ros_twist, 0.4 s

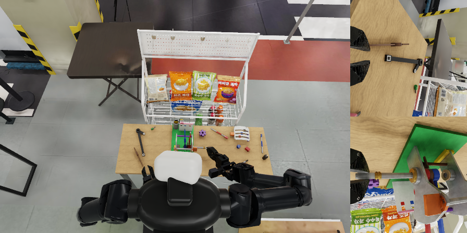R 387 -205 76, 77 47 -43, 50 -3 87, 11. L 275 190 41, 85 30 -44, 35 -94 4, 21. Camera -112 20 1347, 50 -1 -86, 0 -100 1

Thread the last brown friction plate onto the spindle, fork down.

right_twist: {linear: {x: 0.000, y: 0.000, z: 0.000}, angular: {x: 0.00, y: 0.00, z: 0.00}}
right_gripper: {position: 0.000}
left_twist: {linear: {x: -0.016, y: 0.018, z: -0.017}, angular: {x: 0.06, y: 0.02, z: 0.20}}
left_gripper: {position: 0.022}
